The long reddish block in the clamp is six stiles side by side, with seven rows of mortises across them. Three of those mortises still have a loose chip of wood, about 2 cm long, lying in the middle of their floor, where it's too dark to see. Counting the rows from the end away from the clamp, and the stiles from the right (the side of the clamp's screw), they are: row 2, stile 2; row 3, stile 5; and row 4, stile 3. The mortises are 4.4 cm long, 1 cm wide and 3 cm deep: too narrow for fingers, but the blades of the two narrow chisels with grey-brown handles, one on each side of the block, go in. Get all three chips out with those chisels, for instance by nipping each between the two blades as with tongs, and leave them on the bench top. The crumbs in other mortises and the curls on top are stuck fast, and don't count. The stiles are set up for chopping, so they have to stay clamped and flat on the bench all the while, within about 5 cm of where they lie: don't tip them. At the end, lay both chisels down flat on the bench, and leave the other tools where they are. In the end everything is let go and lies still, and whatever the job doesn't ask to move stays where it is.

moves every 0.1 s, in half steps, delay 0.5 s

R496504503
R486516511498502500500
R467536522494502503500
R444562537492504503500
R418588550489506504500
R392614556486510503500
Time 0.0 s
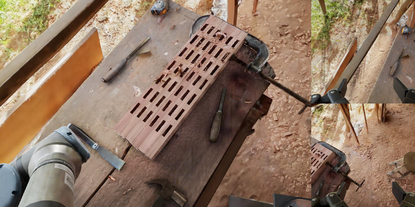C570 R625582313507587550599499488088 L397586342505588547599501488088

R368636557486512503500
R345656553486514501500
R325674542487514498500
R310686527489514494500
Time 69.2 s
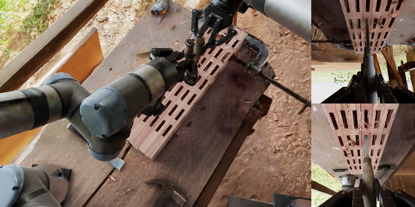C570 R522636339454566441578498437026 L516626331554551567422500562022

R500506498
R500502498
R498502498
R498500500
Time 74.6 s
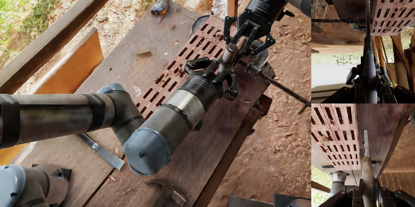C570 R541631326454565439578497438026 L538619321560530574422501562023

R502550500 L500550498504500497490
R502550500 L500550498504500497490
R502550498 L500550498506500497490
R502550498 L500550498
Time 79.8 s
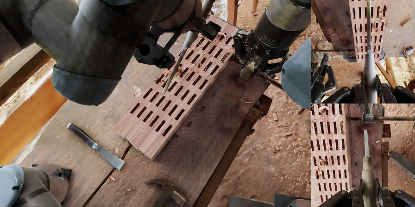C570 R550624316493599491578500437026 L518599333535583543423499564023

R504496497504500497490 L492494499495500505490
R504496497504500497490 L492494499495500505490
R503496495506500497490 L492492501495500505490
R503496495 L492492501495500505490
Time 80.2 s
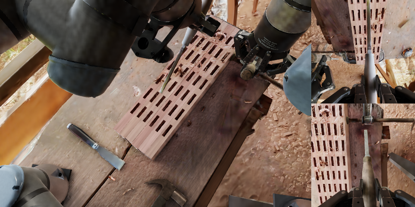C570 R550624315495600493578500437026 L517598334533585541423499564023

R503496495504500497490 L492492501495500505490
R504496497504500497490 L492494499494500503490
R504496497 L492494499494500503490
R504496497 L494496499
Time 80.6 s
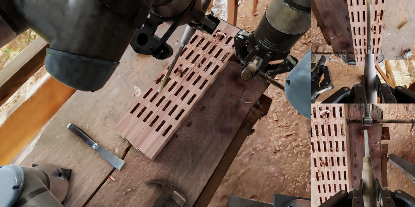C570 R550623315496600495578500437026 L517598334532586540423499564023

R504498497 L494496499
L495498497
L495498497
L497498496
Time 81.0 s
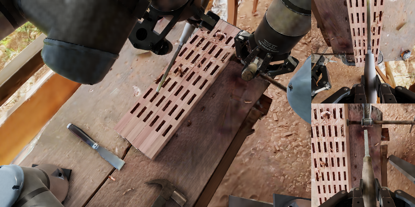C570 R551623315497600496578500437026 L516597335531587538423499564023

L497498496
L497498496
hold
hold
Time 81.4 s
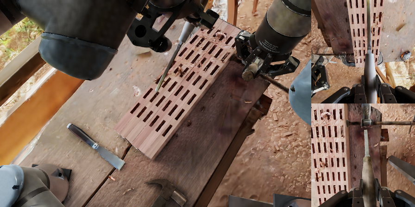C570 R551623314497600497578500437026 L516597335530588537423500564023

hold
hold
hold
hold
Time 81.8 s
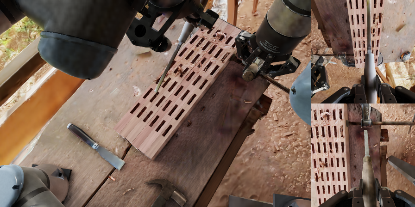C570 R551623314497600497578500437026 L516597335530588537423500564023

hold
L497520517499500504490
L485568560491498516490
L461644617479498532490
L424728673462496550490
L428704650467498543490
L441656610473498531490
L411698624464498537490
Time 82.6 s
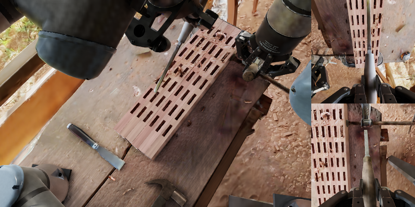C570 R551623314497600497578500437026 L515598335529588536423499564023

L371754640451498544490
L384724619456498537490
L406672588464500527490
L383700583456500528490
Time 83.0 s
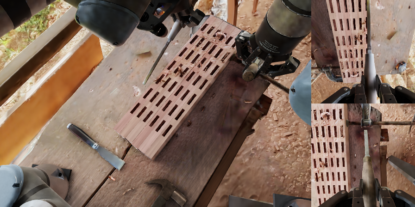C570 R551623314497600497578500437026 L508620353513596526423493563023

L358726579449500530490
L377692563458500524490
L369696553455500522490
L392656534462500515490
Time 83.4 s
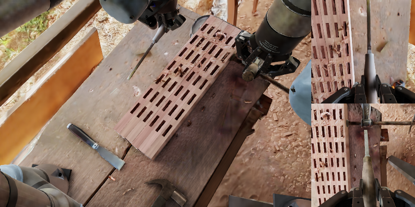C570 R551623314497600497578500437026 L498642366500599512424492564023

L422612520474500511490
L449572511483500505490
L472542505491500504490
L486522501494500501490
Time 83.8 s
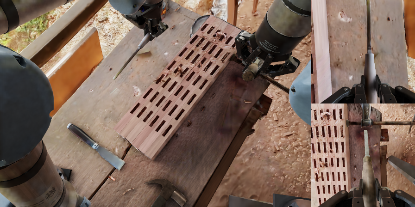C570 R551623314497600497578500437026 L482668376487599492424496565023

L492512499
L496508499
L498504500
hold
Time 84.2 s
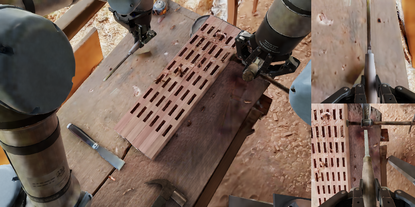C570 R551623314497600497578500437026 L473681379483597482425499566023

hold
hold
R496512499501500496490
R486542492504500487490
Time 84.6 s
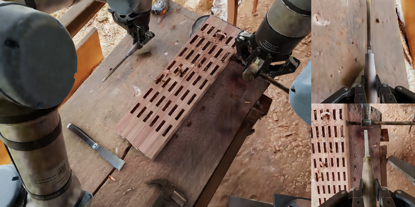C570 R551623314497600497578500437026 L472682379483597480425500566023

R470588481506502477490
R457640467512504465490
R449684453520504456490
R446716439531504448490
R454730427543502445490
R465726423556498449490
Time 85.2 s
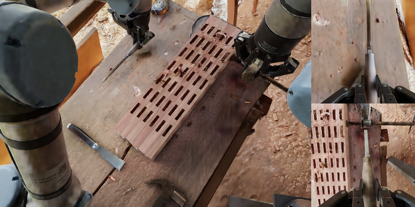C570 R550625314500600498578499437026 L472682379483596480425500566023

R478708423565494456490
R489680431569488465490
R500646443567486476490
R504610457558484485490
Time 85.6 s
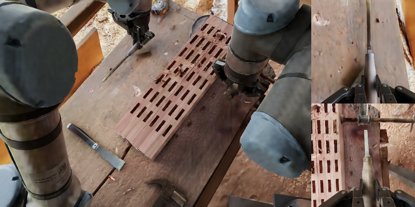C570 R544648308519598506575489435026 L472682379483596480424500566023

R505576471545486492490
R505546483530490497490
R502526491518494499490
R501514496510498498490
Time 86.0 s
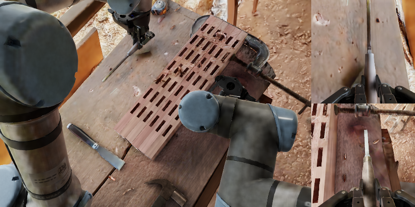C570 R541672299536588531575492434026 L472682379483597480424500566023

R502506498
R502504500
hold
hold
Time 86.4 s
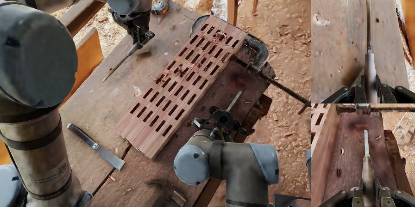C570 R541680296537580547578501438026 L472682379483597480424500566023

hold
hold
R500502500 L500504498
R500504500 L500506498
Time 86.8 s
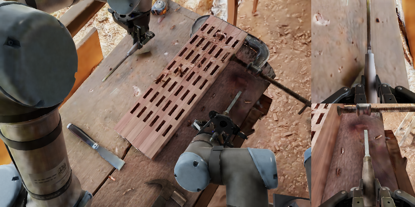C570 R541682296537578550578502438026 L472682379483597480424500566023

R500506500 L500508500
R498506500 L500508500
R498508500 L500510500
R498508500 L500510500
R500508500 L500512500
R500508500 L500512500
R500508500 L500512500
